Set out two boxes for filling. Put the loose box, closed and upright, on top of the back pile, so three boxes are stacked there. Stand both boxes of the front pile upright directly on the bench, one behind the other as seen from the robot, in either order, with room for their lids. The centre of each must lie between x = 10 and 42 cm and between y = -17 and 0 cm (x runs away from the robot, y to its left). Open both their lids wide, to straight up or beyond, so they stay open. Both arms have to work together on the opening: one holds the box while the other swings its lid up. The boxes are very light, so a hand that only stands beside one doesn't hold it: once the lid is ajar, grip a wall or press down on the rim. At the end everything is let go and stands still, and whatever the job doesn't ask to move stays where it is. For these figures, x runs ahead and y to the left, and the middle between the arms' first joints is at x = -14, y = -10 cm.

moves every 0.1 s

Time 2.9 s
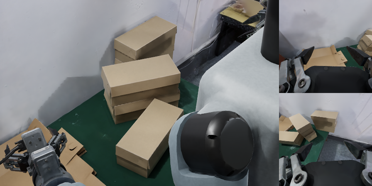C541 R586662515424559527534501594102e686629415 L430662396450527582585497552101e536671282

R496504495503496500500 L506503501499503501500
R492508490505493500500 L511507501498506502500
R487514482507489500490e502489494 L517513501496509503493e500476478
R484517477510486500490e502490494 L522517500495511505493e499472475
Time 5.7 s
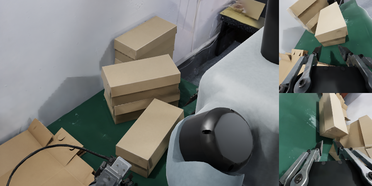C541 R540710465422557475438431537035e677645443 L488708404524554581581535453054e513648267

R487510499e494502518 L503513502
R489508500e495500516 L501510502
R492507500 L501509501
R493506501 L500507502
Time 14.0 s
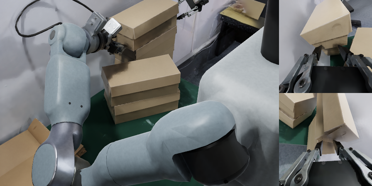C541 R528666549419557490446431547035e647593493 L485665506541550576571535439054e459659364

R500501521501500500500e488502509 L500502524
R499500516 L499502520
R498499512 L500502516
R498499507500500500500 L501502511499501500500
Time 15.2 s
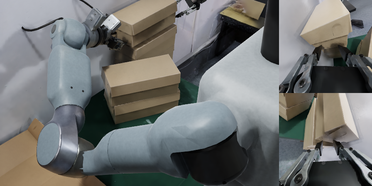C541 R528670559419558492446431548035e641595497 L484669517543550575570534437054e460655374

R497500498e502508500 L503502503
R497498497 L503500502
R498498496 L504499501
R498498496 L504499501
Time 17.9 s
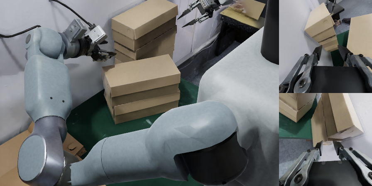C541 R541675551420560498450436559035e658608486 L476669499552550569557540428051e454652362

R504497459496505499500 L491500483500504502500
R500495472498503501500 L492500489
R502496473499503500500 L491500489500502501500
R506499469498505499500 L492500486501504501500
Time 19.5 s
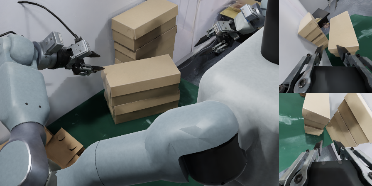C541 R551679507427567513468450581040e682628448 L469669477563552557534547419045e448644350

R491513463497504498500 L483524472500506504500
R484516471 L491529483499504502500
R479516481 L496532492
R480516487 L498532496e500500496
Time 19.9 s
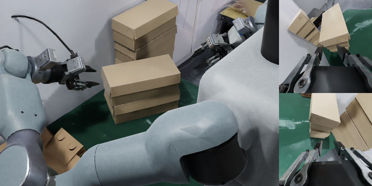C541 R545685498429569514470452583040e681627449 L466679471565554554529548417045e448644347

R484512490 L499525497e498496496
R487509492 L496520496
R489507494 L496515497
R491505495 L497513498
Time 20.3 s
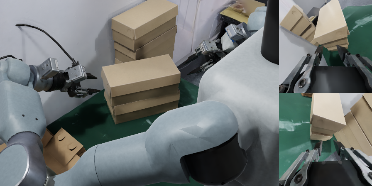C541 R541689496429569514470452583040e679625455 L466686471565554554529548417045e448643347

R493504496 L499513498
R494503497 L499511498e498494499
R495502497 L498509498e497492499
R495502498 L496508497
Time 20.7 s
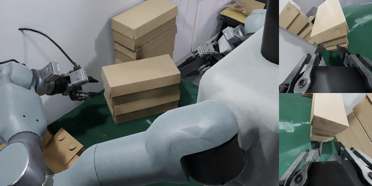C541 R539691495429569514470452583040e678625458 L467689471565554553529548417045e447643347

R495502498 L496507498
R496502498 L497507498
R497502499 L497508498
R498500499 L498506498
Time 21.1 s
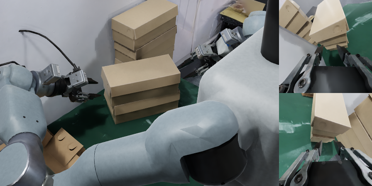C541 R537692494429569514470452582040e677624460 L466690471565554554529548417045e447643347

L498504498
L498503498
L498503498
L498503498
L498502499
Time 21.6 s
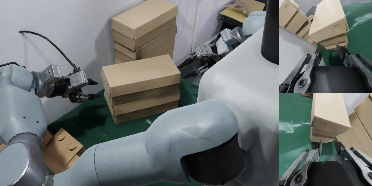C541 R537692494429569514470452582040e677624460 L466691471565554554529548417045e447643347

L498502499
hold
hold
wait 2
R494506501 L504505500
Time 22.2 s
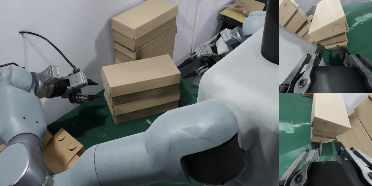C541 R536692494429569514470452582040e677623462 L466692471565554554529548417045e448643346

R487512500500500499500 L510510500501499500500
R484513498 L518510502
R482510496 L523508503
R484507496 L521502505
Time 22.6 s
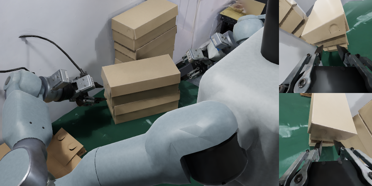C541 R529695493429569514470452583040e671618472 L471695472563554555530548418045e448645345

R488505496 L519501505
R492503496 L513499503
R494500493 L513498501
R498499493 L512498501
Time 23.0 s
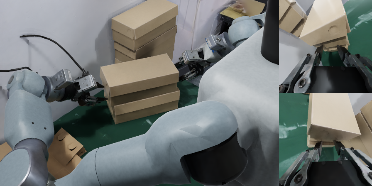C541 R528696494430570516470452582040e667615477 L471696472562555556531548418045e448645344

R500498493 L511498500
R500491493 L510490500500502499500
R498483494 L508483500
R498479489500496501500 L511479488501498499500
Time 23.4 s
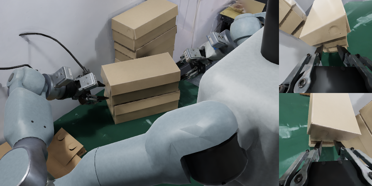C541 R529693493431571514469453583040e669618474 L473693471562555556532547418045e448644343

R500480483500493501500 L515480476501495499500
R501487485500494501500 L516486479501497499500
R501494486500494501500 L518491478502497500500
R502498480500492501500 L519495472502495499500
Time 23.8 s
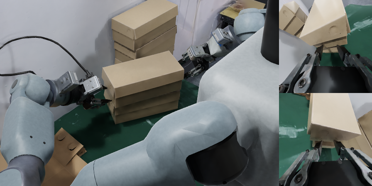C541 R530690488429570508462453579040e672621470 L476690462557555561539548421045e449641328

R503499476500491501500 L521497466501494499500
R503499477499491501500 L522496467500494499500
R503499477499491501500 L523495467501494500500e512493456
R503499477500492501500 L523496467501495499500e514491457
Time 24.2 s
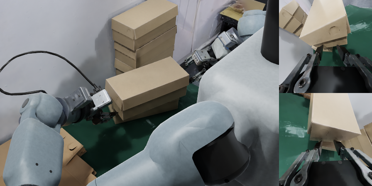C541 R532690480429570500453452574040e674622466 L481690448549555567547548426045e453637309

R503500476500492500500 L523497467501495499500
R502500475499491500500e502496497 L522498467501494499500
R502501476499491501500 L523498467501494499500
R503504475499491501500 L523501467500494499500
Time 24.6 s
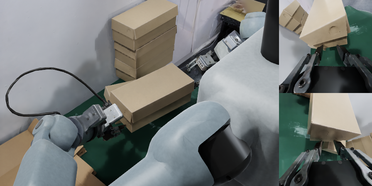C541 R534690472429570492445452569040e676621464 L487690435541555573555548432045e460627293

R503506474499491500500 L524504467500494499500
R503508474499491500500 L523506467500495499500
R502514475499492500500 L522512470500496498500
R502520476499493500500 L521518472500496498500
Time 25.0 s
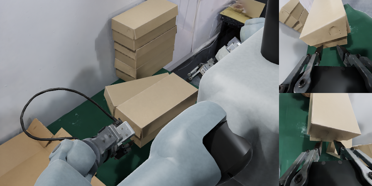C541 R535695465430570485439452563040e675620465 L492695422534555576561549438045e465615284

R503522476499493500500 L520520473500496498500
R502526481499495500500 L517523482
R501528487 L512525490
R501525490 L509522495
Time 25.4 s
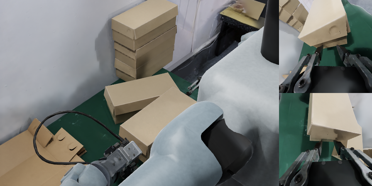C541 R536705460431570483436452560040e671616472 L495705416531555577563549440045e466613282

R501519490 L507518497
R501515492 L507513498
R501512493 L506510499
R500510494 L506508500
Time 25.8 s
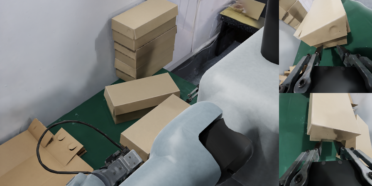C541 R536711459431570482436452560040e667613477 L495711414532555577563548439045e466616283

R500508494 L506506500
R500506494 L506505500
R500505495 L506503501
R500504495 L505503502
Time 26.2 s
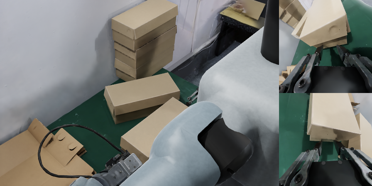C541 R536714459431570482436452560040e664611481 L495714414532555577563548439045e465618284

R500504495 L505503502
R499504495 L505503501
R499503495 L506501501
R500501495 L506499502
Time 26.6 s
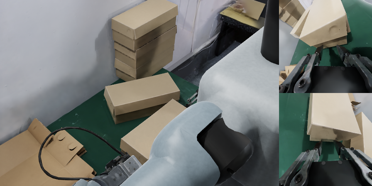C541 R536716458431570482436452560040e662610483 L495716414532555577563548439045e465619284

R500500495 L506498502
R499499496 L505498502
R499499496 L505497502
R499499496 L505497502
R499498496 L505497502
R499498496 L505497502
R499498496 L505498502
R499498496 L505498502
R499498496 L505497502
R499498495 L504497502
R498498495 L504497502
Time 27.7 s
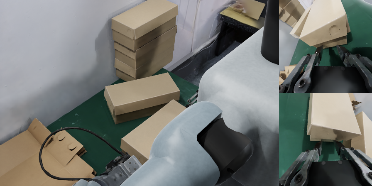C541 R536716458431571482435452560040e661610484 L496716414532555577564548439045e465619284

R498501496 L504501502
R499504495 L504504502
R500504495 L505504501
R500504494 L505503501
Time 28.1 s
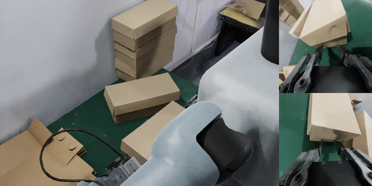C541 R536718458431571482436452560040e659609486 L495718414532555577563548439045e465620284

R499502495 L504501502
R499501495 L504500502
R502497498 L501495498501499499500
R506494501498498501500 L499491495
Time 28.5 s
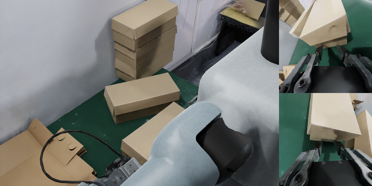C541 R537718458432570480435453559040e660610484 L496717413532554578564548440045e465620284

R511490511498502502500 L488486499499499498500
R515489522500507501500 L476483505496498498500
R514490521500512501500 L469483518496498500505
R510490514500514501500 L471487525495498500505
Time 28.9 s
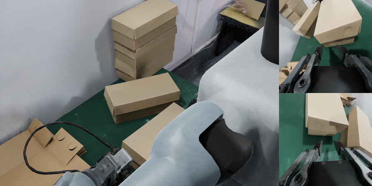C541 R543715465429569488442453567040e674617467 L489712416533558575567541439047e465618284

R510494507500512501500 L476490526496498499500
R507495505500509501500 L476490527496499499506
R506497505500508500500 L475492529495499499505
R504497505500507500500 L475490531496499500500
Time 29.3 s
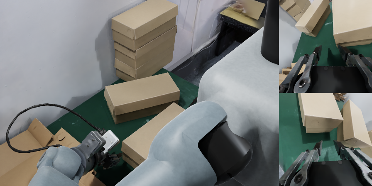C541 R546713467428569497452453574040e680619456 L480709426534563570569534436053e461626291

R504497508500509500500 L477492531496500500505
R505496512500511500500 L478494533496502499505
R505496512500511500500 L478494535497502499500e491532533
R501498516500509500500 L479496536497504500500e491532538
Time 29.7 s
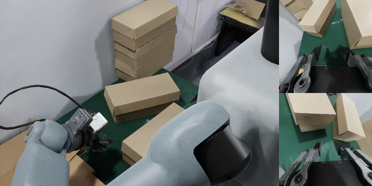C541 R547712472428569508463453580040e682620451 L474708438538566565567529431058e457637302

R498500519500507501500 L484499537498507500500
R497501522500506500500 L484501538498508500500
R499502514500504499500 L487500523499504500500
R495502516 L491503523499506500500
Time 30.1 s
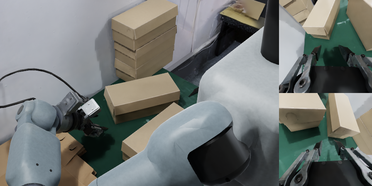C541 R545711479429569513469453583040e681622453 L470708450545568559559527424058e453646319

R493504522 L495508528499511500500
R493504526501501500500 L495506534500511500500
R493504523 L492507528499509500500
R493504519 L493506525499508500500
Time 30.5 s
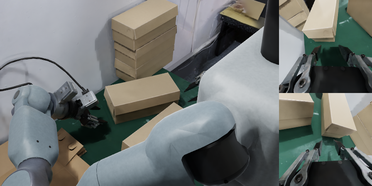C541 R542713487429569514470453583040e677623460 L469711461554567550546527415058e451649337

R494504518 L494505522500507500500
R495503515 L494504517500506501500
R497503512 L495504513499504501500
R497502509 L496503511500503500500
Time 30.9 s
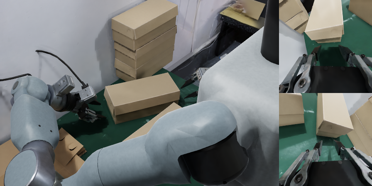C541 R540713493429569514470453583040e674622466 L469713468558568545538527411058e451650349

R498503507 L497502508500503500500
R498502506 L497502506
R499502506 L498501506500502500500
R499501505 L498501505e497490512
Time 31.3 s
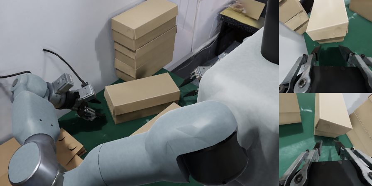C541 R539714495429569514470453583040e673622468 L468714471560567544535527410058e451650354

R499502505 L498501505499502500500e496488511
R499502504 L496501504
R500502504 L498501505500502500500
R500501503 L499500503
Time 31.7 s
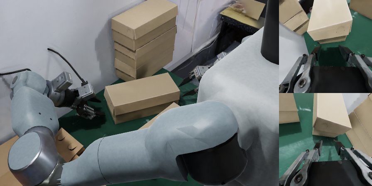C541 R538714496429569514470453583040e672621470 L468714472561568542532527409058e451647358

R500501502
L498499500
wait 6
R495506501 L504505500499499501500
R488511501500499499500 L509510501
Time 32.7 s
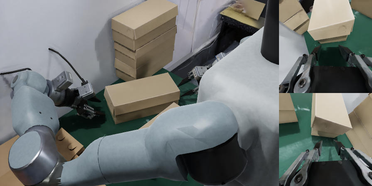C541 R536715496429569514471453583040e668617475 L468715473560568542533527409058e451647358

R485512498 L517511502
R484510497 L520510504500499501500
R488511491500498497500 L520505505
R490508490 L517502503
